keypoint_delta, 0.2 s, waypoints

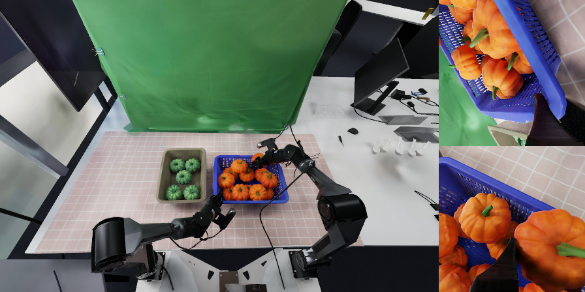R 226 725 487, -36 84 40, 86 12 50, 78. L 11 760 294, 28 70 66, -50 69 -52, 18. Camera 852, 2 78 62, 100 -3 0

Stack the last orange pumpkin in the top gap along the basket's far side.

R498500499504499502492499497 L500500500502497502498504497
